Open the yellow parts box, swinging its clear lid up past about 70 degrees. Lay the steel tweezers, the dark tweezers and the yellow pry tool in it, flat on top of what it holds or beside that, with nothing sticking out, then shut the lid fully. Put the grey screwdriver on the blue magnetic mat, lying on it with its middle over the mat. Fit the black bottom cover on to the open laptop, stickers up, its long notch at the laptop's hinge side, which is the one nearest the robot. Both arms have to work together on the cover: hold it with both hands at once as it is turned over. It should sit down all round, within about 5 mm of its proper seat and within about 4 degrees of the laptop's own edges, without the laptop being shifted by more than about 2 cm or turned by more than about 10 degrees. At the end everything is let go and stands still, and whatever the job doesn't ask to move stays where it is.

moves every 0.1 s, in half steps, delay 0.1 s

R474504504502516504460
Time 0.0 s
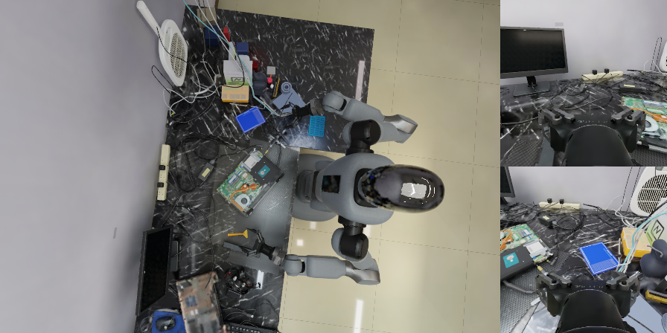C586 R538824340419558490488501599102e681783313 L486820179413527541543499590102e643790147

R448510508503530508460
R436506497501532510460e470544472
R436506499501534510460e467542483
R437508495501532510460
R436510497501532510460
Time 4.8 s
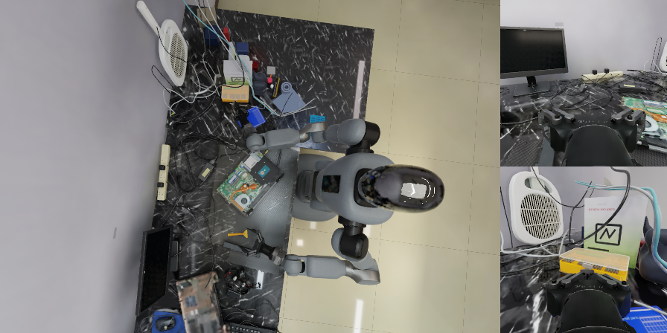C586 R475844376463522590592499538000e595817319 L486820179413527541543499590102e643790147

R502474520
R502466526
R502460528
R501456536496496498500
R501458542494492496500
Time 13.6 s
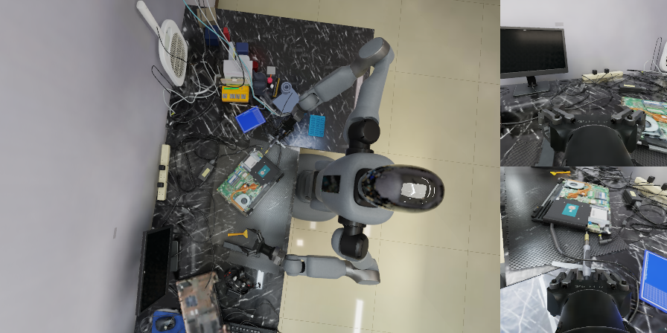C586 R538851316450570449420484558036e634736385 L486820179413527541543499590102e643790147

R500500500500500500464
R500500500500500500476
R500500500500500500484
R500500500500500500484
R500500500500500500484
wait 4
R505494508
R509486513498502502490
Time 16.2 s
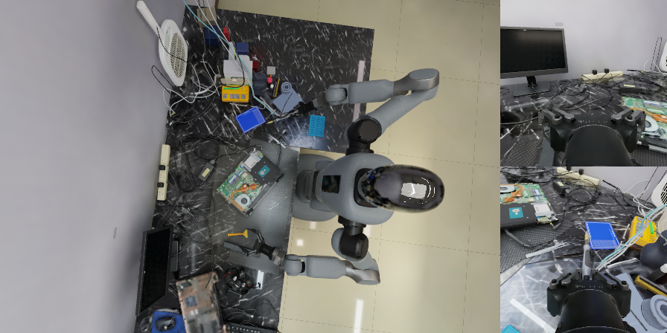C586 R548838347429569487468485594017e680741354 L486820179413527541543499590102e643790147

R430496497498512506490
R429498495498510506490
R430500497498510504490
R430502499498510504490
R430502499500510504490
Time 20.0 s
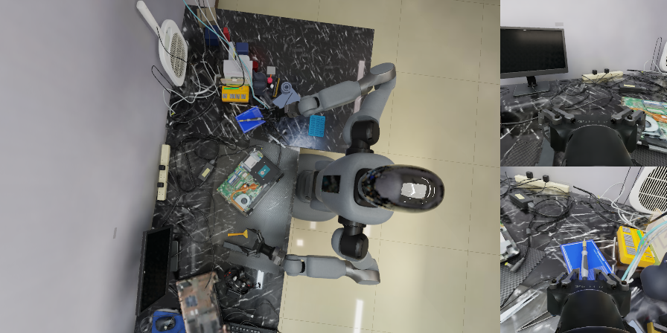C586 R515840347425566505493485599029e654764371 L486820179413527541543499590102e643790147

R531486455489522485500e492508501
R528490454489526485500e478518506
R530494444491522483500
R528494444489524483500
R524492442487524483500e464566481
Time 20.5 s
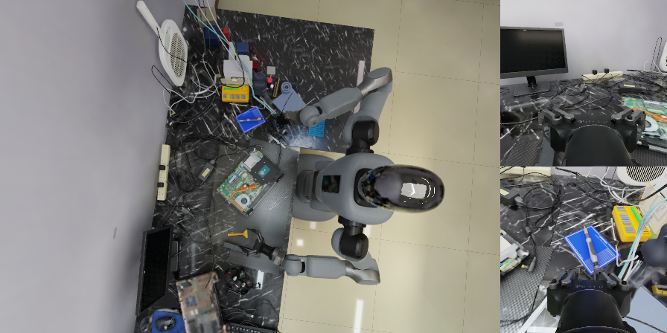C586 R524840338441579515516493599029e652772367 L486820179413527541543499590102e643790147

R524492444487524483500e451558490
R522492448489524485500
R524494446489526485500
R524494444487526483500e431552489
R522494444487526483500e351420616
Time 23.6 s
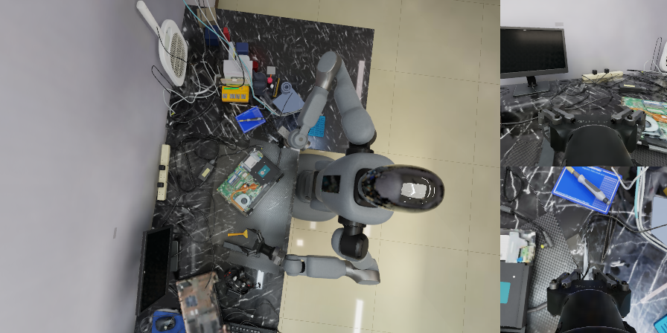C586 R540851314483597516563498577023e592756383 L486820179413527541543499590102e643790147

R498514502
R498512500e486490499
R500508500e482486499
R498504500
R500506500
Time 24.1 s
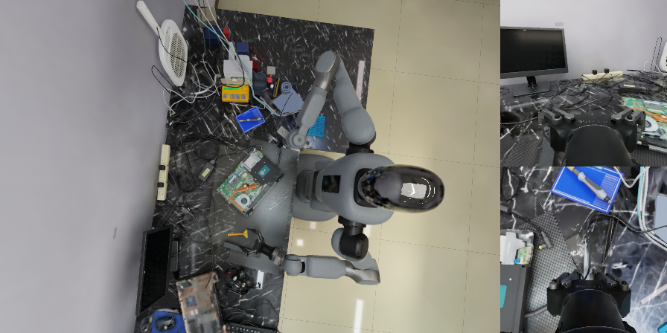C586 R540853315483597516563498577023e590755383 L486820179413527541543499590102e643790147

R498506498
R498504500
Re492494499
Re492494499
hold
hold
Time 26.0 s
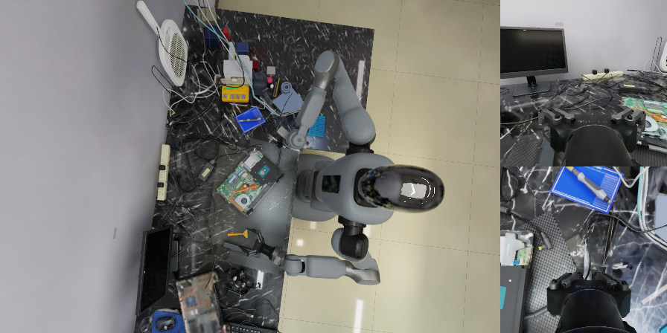C586 R539853314482597517564498577011e589754383 L486820179413527541543499590102e643790147

R502502500500500500494
R502502500500500500495
R502502500500500500495
R502502500500500500504
hold
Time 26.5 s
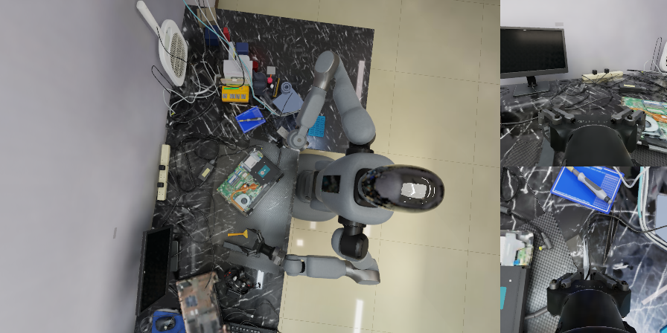C586 R539853314482597517564499577011e589754383 L486820179413527541543499590102e643790147

hold
hold
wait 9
R502502500500500498514
R502502500500500498511
R504502500500500500508
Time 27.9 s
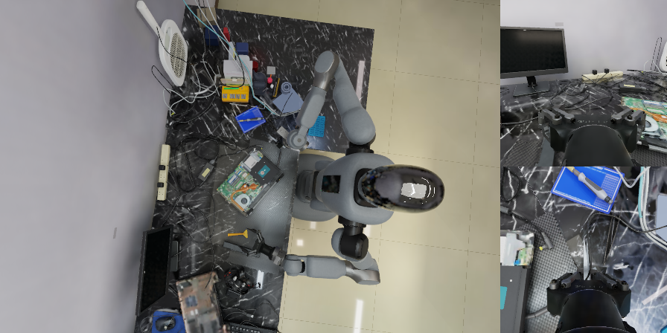C586 R539853314482597516564499577019e589754383 L486820179413527541543499590102e643790147

R506504504
R506504504
R506504504
R506504506
R510486501
R512470499
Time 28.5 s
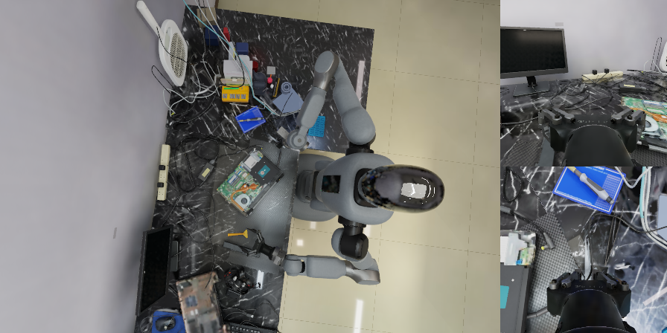C586 R540853314483597517564498577021e589754383 L486820179413527541543499590102e643790147

R507458491
R505456492498500500500
R515464485494498494500
R519474482491498491500e496472504
R513484487493500492500e492472503
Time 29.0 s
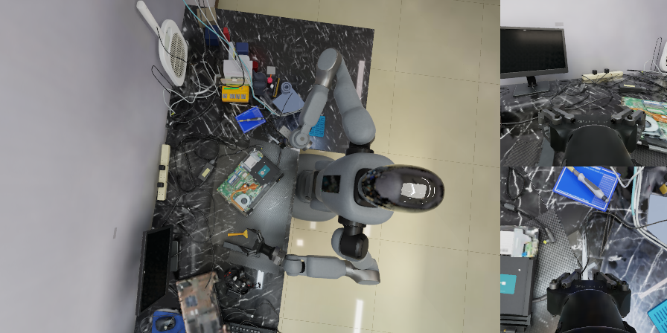C586 R545845311488599512563498577021e590751384 L486820179413527541543499590102e643790147

R507490491496500494500
R511494489494500494500
R509494491494498494500
R508494493496498494500
R504494494496500496500e496486502
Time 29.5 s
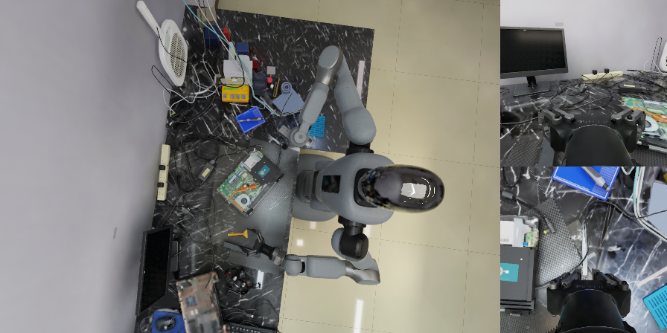C586 R548844308494600508563498578021e590748385 L486820179413527541543499590102e643790147

R506496494496500496500e496484502
R506496496498500496500
R506496496498500496500
hold
hold
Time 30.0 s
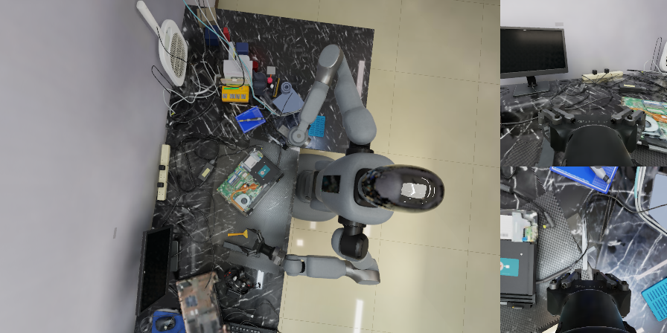C586 R550843307498600505563498578021e589746385 L486820179413527541543499590102e643790147

R496498500
R496498500
hold
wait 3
R500518500500498500500
R502532498500496502500
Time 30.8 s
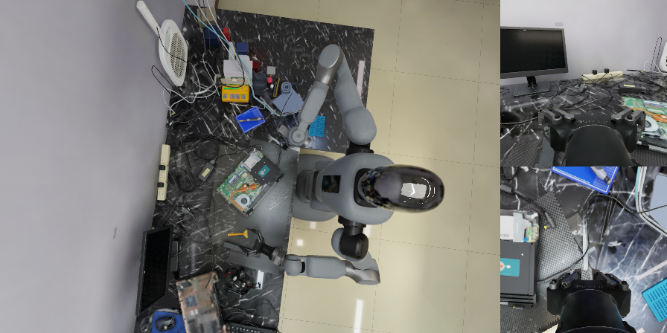C586 R549844307497600505562498578021e589746385 L486820179413527541543499590102e643790147

R506534500500494500500
R508524497
R502520500
R500520500
R500518502
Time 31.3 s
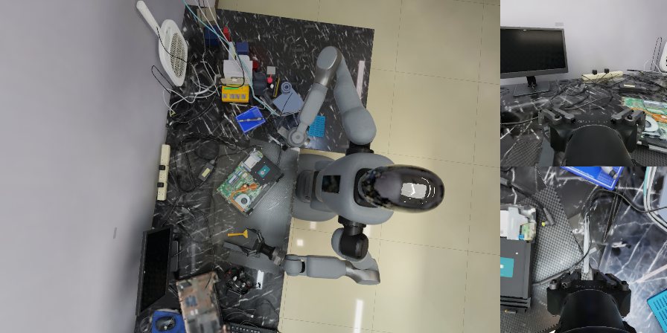C586 R549850307496600504560499580021e589748384 L486820179413527541543499590102e643790147

R502514500
R502514500
R500510500
R502508500
R502506498
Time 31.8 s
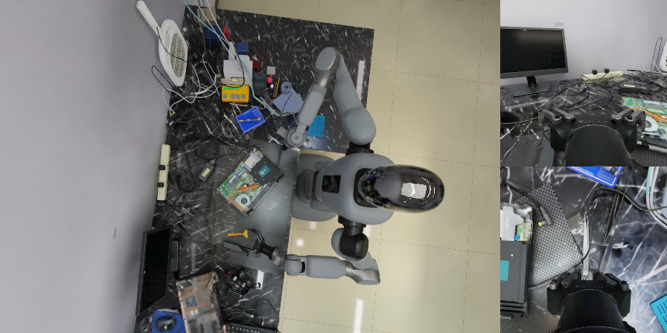C586 R549853307497600505560498580021e588749384 L486820179413527541543499590102e643790147

R502508498e492492499
R500508498e490492499
R500506496
R500504496
R500504496
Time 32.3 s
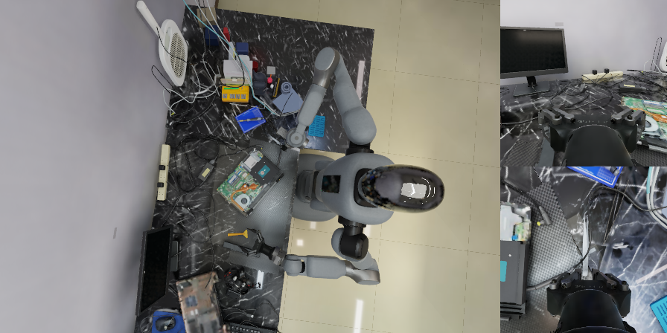C586 R549853307497600505560498580020e587748384 L486820179413527541543499590102e643790147

R500504496
R500504496
R500504496
R500504496
R500504496
R500504496
R500504496
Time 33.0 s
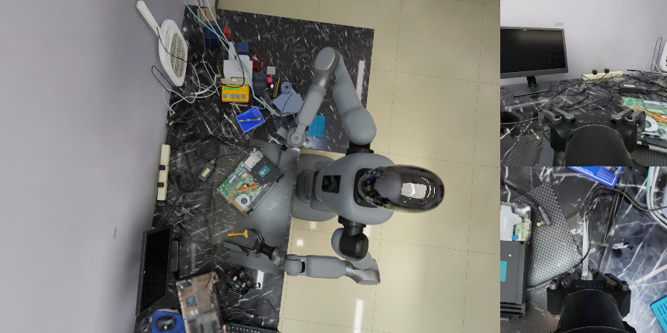C586 R549853307497600505560498580020e587748384 L486820179413527541543499590102e643790147

R500504496
R500504496
R500504496
R500504496498498500494
R500504496498498500494
R502504498500500500490
R504502500500500500491
R504502500500500498493
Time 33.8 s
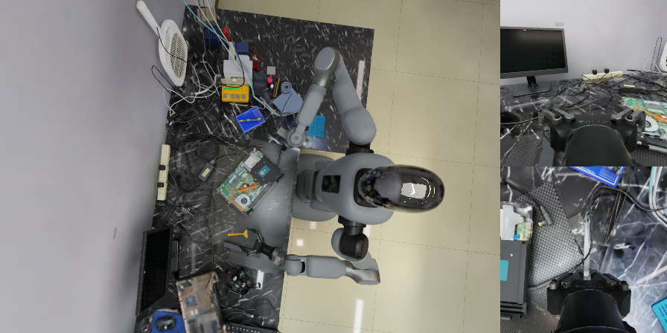C586 R549854307496600504560499580010e587748384 L486820179413527541543499590102e643790147

R504502500500500498494
R502502500500500500495
R502502500500500500495
R502502500500500500504
hold
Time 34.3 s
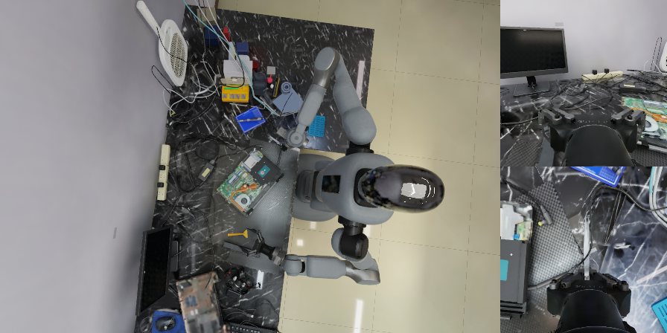C586 R549854307496600504560499580010e587748384 L486820179413527541543499590102e643790147

hold
hold
R502492506
R503484510
R501482534500494500500
R498484554500488500500
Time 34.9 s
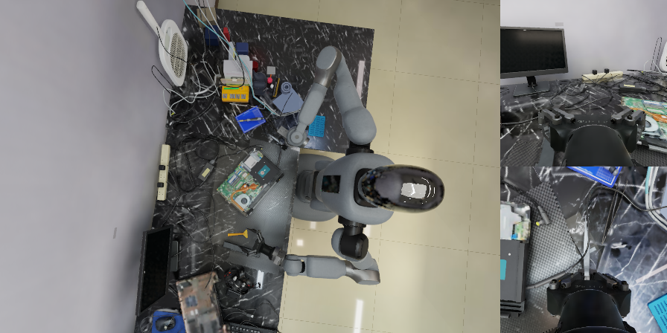C586 R550852309497600504557498582010e591746385 L486820179413527541543499590102e643790147

R492470555500490502500
R487458543500490502500
R478448532500490502500
R472444528502490502500
R456456528504490502500
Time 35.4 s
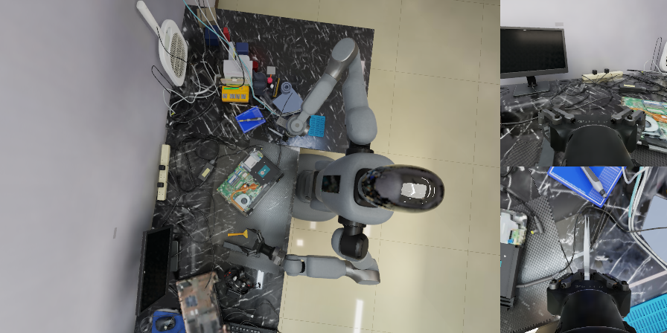C586 R549844319498600504549498587010e601739388 L486820179413527541543499590102e643790147

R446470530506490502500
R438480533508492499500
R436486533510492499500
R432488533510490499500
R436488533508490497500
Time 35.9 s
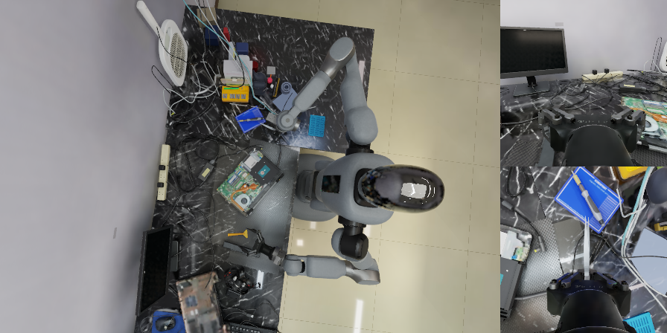C586 R535838328499599511540490591007e595738387 L486820179413527541543499590102e643790147

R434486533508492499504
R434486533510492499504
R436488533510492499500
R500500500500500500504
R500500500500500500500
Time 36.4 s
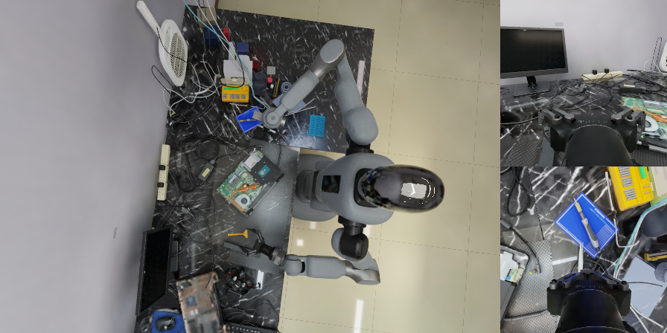C586 R523836335500599517535484592000e586738385 L486820179413527541543499590102e643790147

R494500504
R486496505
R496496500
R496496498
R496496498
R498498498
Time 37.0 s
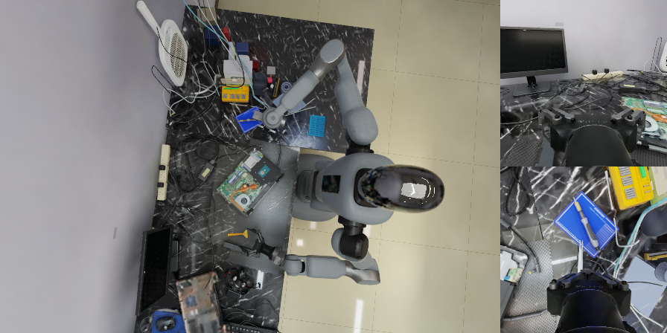C586 R523836335500598518533483593000e589738386 L486820179413527541543499590102e643790147

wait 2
R512506495493500517521
R523512490488500531521
R534512493491500517516
R531512490491500515505
R519512490492500523500
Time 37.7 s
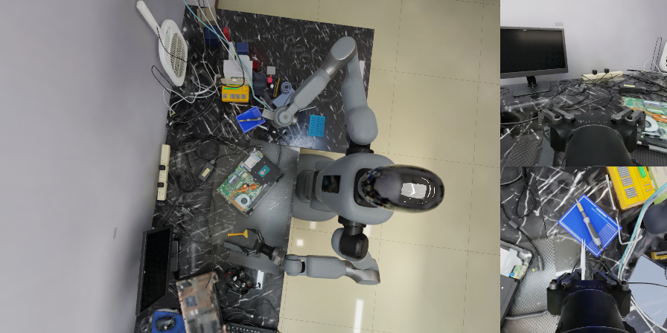C586 R524837333481598511535496594020e601737388 L486820179413527541543499590102e643790147

R533514491491500517500
R523508492495500508500
R518508497497502508500
R514508495495500512500
R520510496495500510500
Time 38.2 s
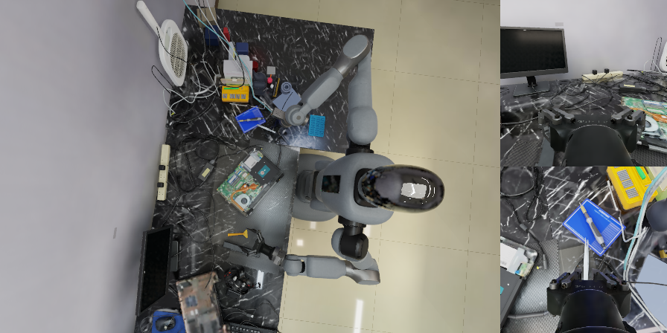C586 R528839332468595506534505594021e614736388 L486820179413527541543499590102e643790147

R518508497495500508500
R518508495495500508500
R518508497495502510500
R514506497496502506500
R510504499
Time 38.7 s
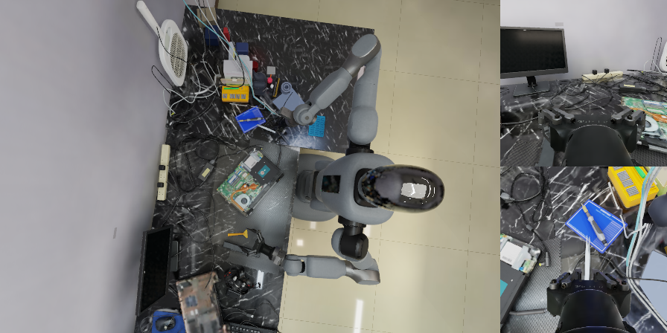C586 R531840331461592503534512593021e621735388 L486820179413527541543499590102e643790147

hold
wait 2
R490520503505500492500
R478534504509502483500
R476524500507500489500
R478518504506500494500
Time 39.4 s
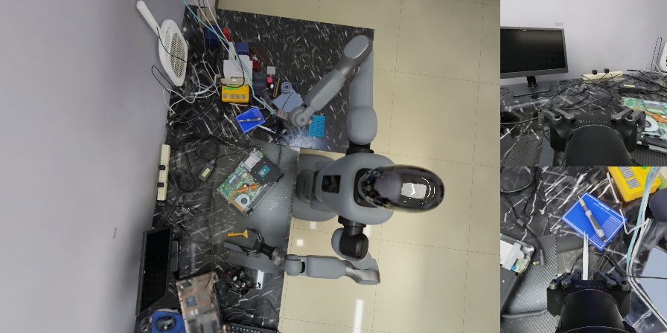C586 R530845331467594506535506593021e614737388 L486820179413527541543499590102e643790147

R484524505505500492500
R480522504505500492500
R488514501504500496500
R488510503
R492512505
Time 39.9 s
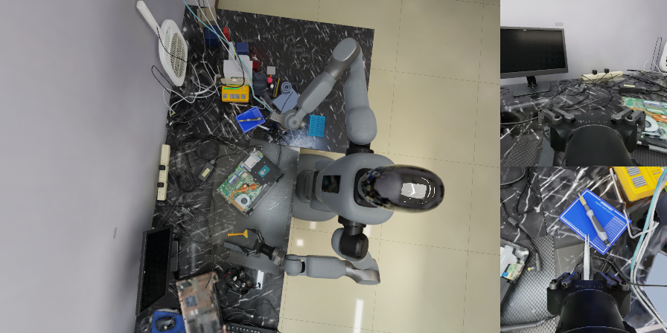C586 R526849332472596510536501593021e604740388 L486820179413527541543499590102e643790147

R494514502
R496514500
R496512500
R498510500
R498508500
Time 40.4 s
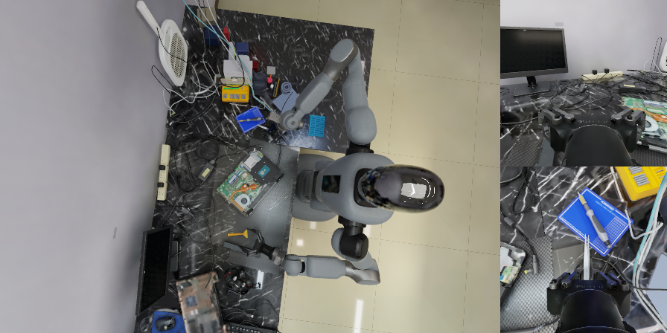C586 R525852332472596510536500593021e602741388 L486820179413527541543499590102e643790147

R498508500
R498506500
R498504500
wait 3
R500502500502500498494
R500502502502500498494
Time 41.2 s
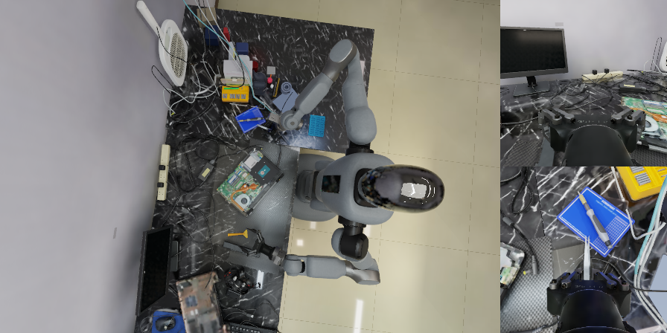C586 R525853333472596511536500593020e602741388 L486820179413527541543499590102e643790147

R500502500500500500489
R500502500498500500491
R502500502500500498493
R502500502500500498493
R500500500500500500495
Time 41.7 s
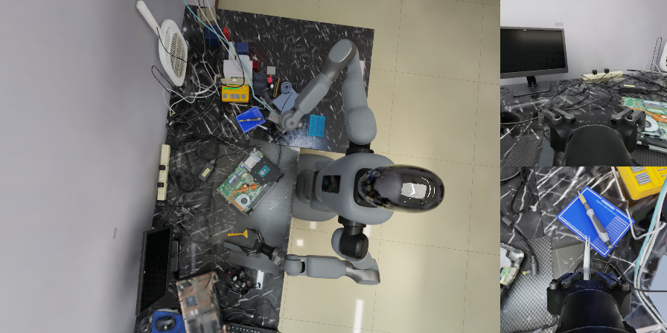C586 R525853333473596510536500593012e601741388 L486820179413527541543499590102e643790147

R500500500500500500495
R500500500500500500504
hold
hold
hold
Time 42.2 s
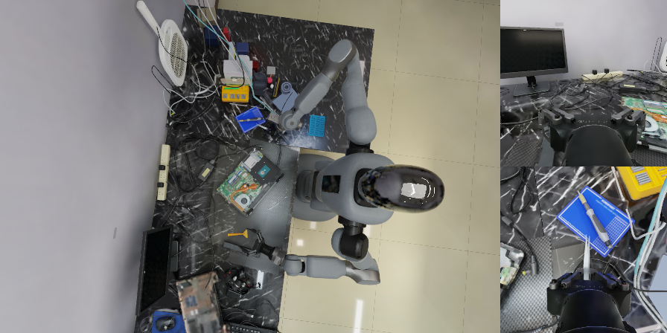C586 R525853333473596510536500593012e602741388 L486820179413527541543499590102e643790147

R500486500
R500472500
R492448501
R488436503
R477438510504498502500
R471448516506496500500
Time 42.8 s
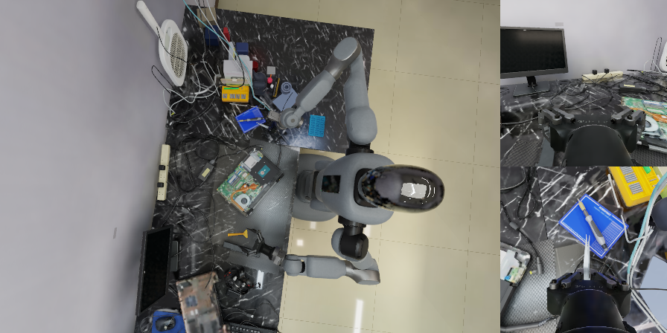C586 R524843334475596512536498593012e603739388 L486820179413527541543499590102e643790147

R458462523508490499500
R449472534512488497500
R445478538514490497500
R441478539514490497500
R445480540514488497500
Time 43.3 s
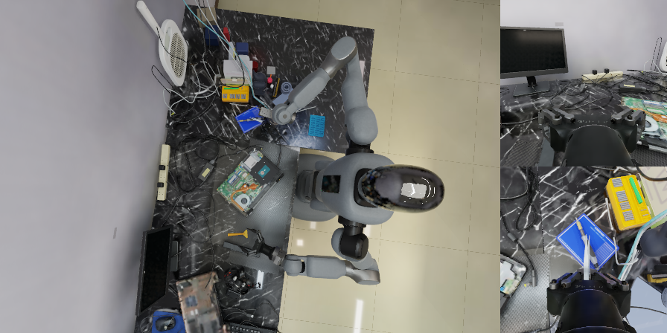C586 R514837342477596519526488596012e598738387 L486820179413527541543499590102e643790147

R443480543514488497500e467502495
R445484544514490497500
R447486544512490497500
R452490548514490497500
R450490548514492499500
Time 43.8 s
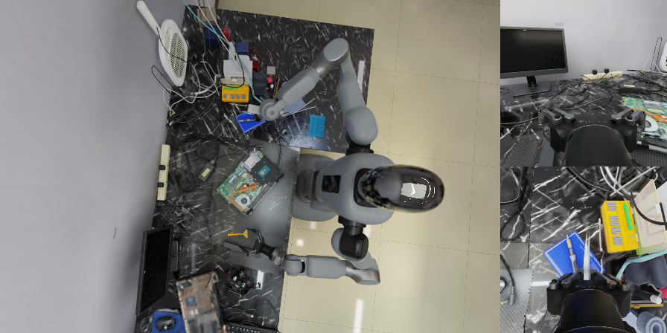C586 R501834353478594528515475596012e589736386 L486820179413527541543499590102e643790147

R454494548512492497500e455444487
R458494551514492497500e449424484
R459494563518494499500
R459498559516494499500
R463502559514494497500e456448475
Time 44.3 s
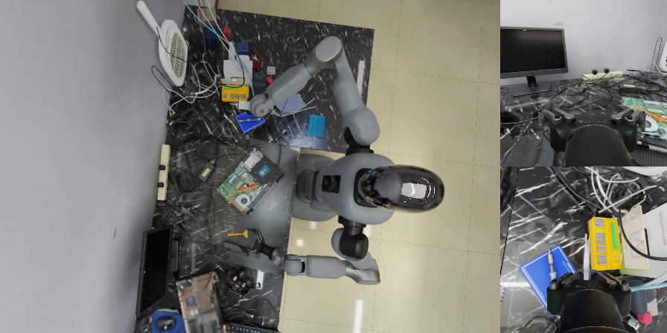C586 R491834366479591537508464593012e578725382 L486820179413527541543499590102e643790147

R463500561516494499500
R463502563516494499500
R466508557512494497500e460472475
R466510557512496499500
R470514551510498501500
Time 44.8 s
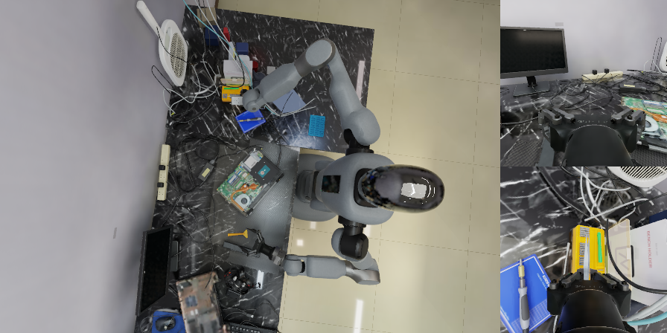C586 R482836381478586546502453588012e569718376 L486820179413527541543499590102e643790147

R482514529
R488516521e470480478
R487520517e466474473
R490514523
R491512517
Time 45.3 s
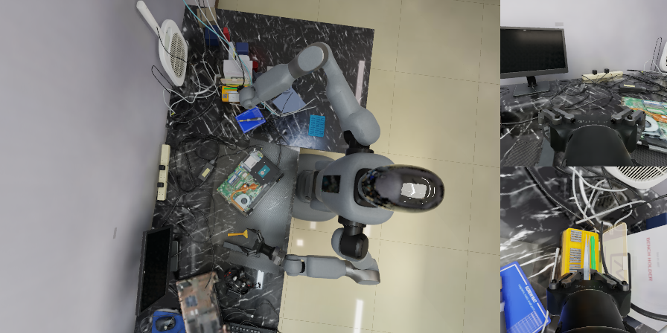C586 R479841387478585547501452588012e562715372 L486820179413527541543499590102e643790147

R493510509e476484478
R494510502e470478472
R494504504
R496508504
R496510500e478490480
